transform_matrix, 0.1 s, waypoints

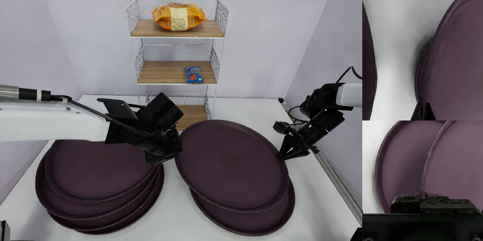R 287 -320 112, -20 57 -79, -3 81 59, 7. L 265 23 146, 37 -39 -84, 9 -89 45, 6. Camera -84 5 589, 75 0 -66, 1 -100 1
right matrix: -0.979 -0.028 -0.200 0.287 -0.141 0.807 0.574 -0.320 0.145 0.590 -0.794 0.112; gripper: 0.007
left matrix: 0.926 0.089 0.367 0.265 0.241 -0.888 -0.391 0.023 0.292 0.451 -0.844 0.146; gripper: 0.006

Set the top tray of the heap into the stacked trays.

right matrix: -0.962 -0.123 -0.244 0.298 -0.239 0.814 0.530 -0.345 0.133 0.568 -0.812 0.096; gripper: 0.000
left matrix: 0.903 0.136 0.407 0.237 0.308 -0.865 -0.396 -0.010 0.298 0.483 -0.823 0.118; gripper: 0.000
